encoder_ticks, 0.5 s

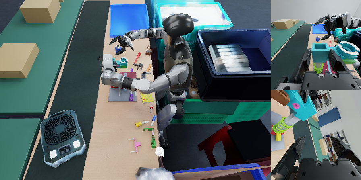R joints -20 -64 4 -16 7 -3 26, 350 -141 233, 78 61 -16, 40 -28 87, 69. L joints -85 33 -47 51 -49 9 -77, 361 -29 239, -5 -97 -25, -100 5 -1, 42. Camera 260 737 948, -3 -61 -79, -100 5 0
1817,1318,2088,1863,2133,2010,2343,69,1081,2420,1514,2624,1487,2155,1173,42

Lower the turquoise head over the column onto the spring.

1817,1318,2088,1863,2133,2010,2343,69,1101,2410,1511,2634,1494,2129,1176,0
